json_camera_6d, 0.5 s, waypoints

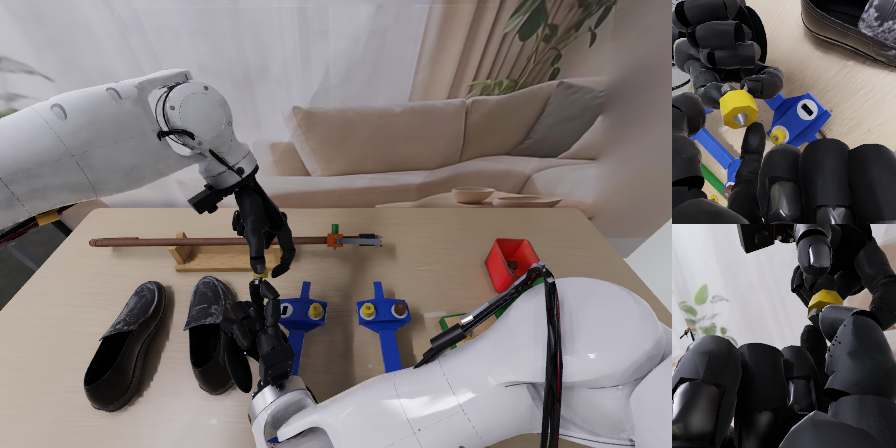R -121 97 462, 22 -92 33, 88 4 -48, 6, tips -2 -143 196, 14 -153 193, -4 -124 119, -5 -129 104, 21 -117 96. L -117 76 457, 14 93 -33, 26 28 92, 40, tips -24 132 205, -1 176 197, -4 128 108, 4 136 94, 15 128 80. Camera 622, -1 -70 -72
{"right": {"position": [-0.121, 0.097, 0.462], "rotation": [-0.430, -0.390, -0.814, 0.876, 0.035, -0.480], "gripper": 0.006, "thumb": [-0.002, -0.143, 0.196], "index": [0.014, -0.153, 0.193], "middle": [-0.004, -0.124, 0.119], "ring": [-0.005, -0.129, 0.104], "little": [0.021, -0.117, 0.096]}, "left": {"position": [-0.117, 0.076, 0.457], "rotation": [-0.954, 0.218, 0.206, 0.263, 0.281, 0.923], "gripper": 0.040, "thumb": [-0.024, 0.132, 0.205], "index": [-0.001, 0.176, 0.197], "middle": [-0.004, 0.128, 0.108], "ring": [0.004, 0.136, 0.094], "little": [0.015, 0.128, 0.080]}}

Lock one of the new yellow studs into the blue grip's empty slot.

{"right": {"position": [-0.121, 0.098, 0.463], "rotation": [-0.431, -0.386, -0.815, 0.876, 0.037, -0.481], "gripper": 0.023, "thumb": [-0.002, -0.142, 0.196], "index": [0.013, -0.154, 0.194], "middle": [-0.004, -0.123, 0.120], "ring": [-0.005, -0.129, 0.104], "little": [0.021, -0.117, 0.096]}, "left": {"position": [-0.116, 0.079, 0.457], "rotation": [-0.955, 0.214, 0.205, 0.261, 0.282, 0.923], "gripper": 0.000, "thumb": [-0.013, 0.143, 0.202], "index": [0.006, 0.164, 0.190], "middle": [-0.004, 0.128, 0.108], "ring": [0.004, 0.136, 0.094], "little": [0.015, 0.128, 0.080]}}
